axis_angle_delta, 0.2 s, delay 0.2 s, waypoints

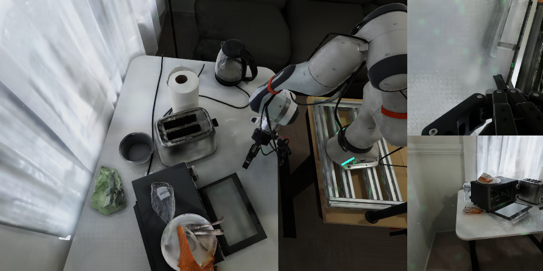R 434 113 59, 39 72 -57, 27 50 82, 0. Camera 597 503 1099, 2 -45 -89, -100 -7 1

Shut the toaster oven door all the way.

position: 2.2 3.5 -2.5; rotation: -0.51 0.57 0.64 1.2
